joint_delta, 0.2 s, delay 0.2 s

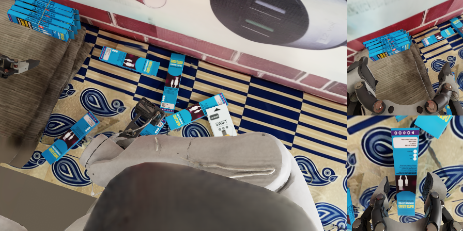R joints -9 -114 -35 -76 137 45 -68, 248 132 16, 32 -11 -94, -31 -95 0, 67. L joints 101 -68 -135 -113 34 -49 -65, 362 448 214, 76 -31 -57, -39 -92 -3, 121. Camera 183 25 1013, 16 5 -99, 30 -95 0

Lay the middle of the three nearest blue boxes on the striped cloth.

R491498493509490500508499
